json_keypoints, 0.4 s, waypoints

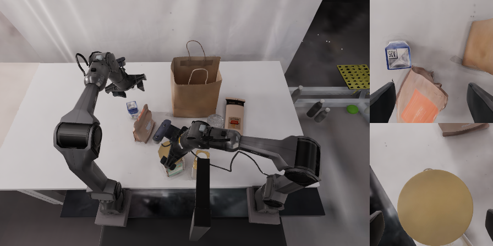R 131 59 179, 20 37 -91, 87 -49 -1, 103. L 374 224 215, 25 -19 -95, 21 -95 25, 71. Camera -183 14 900, 51 0 -86, 0 -100 0
{"right": {"points": [108.0, 15.0, 288.5, 77.8, 89.3, 180.0, 185.1, 28.4, 178.6]}, "left": {"points": [343.4, 246.6, 329.1, 383.4, 181.0, 226.4, 364.2, 266.7, 204.2]}}

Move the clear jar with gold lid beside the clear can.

{"right": {"points": [108.3, 15.3, 289.0, 77.9, 89.6, 180.2, 186.5, 28.7, 179.5]}, "left": {"points": [343.2, 291.3, 290.3, 378.1, 251.4, 173.2, 352.7, 339.8, 171.7]}}
